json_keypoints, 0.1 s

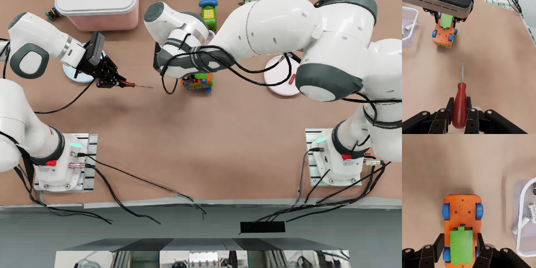R 280 7 91, -2 -29 -96, 100 -7 0, 54. L 228 277 141, -16 -64 -75, -97 -1 22, 23. Camera -242 -14 1030, 28 0 -96, -2 -100 -1
{"right": {"points": [281.9, 41.6, 206.0, 242.8, 9.3, 91.1, 316.4, 4.0, 91.2]}, "left": {"points": [247.9, 352.9, 231.8, 207.1, 276.3, 146.1, 249.4, 277.0, 136.4]}}

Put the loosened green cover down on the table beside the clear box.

{"right": {"points": [282.6, 42.9, 200.1, 263.8, 10.0, 85.1, 296.5, 7.7, 85.1]}, "left": {"points": [248.1, 352.9, 231.9, 218.4, 276.4, 143.7, 238.2, 276.6, 139.2]}}
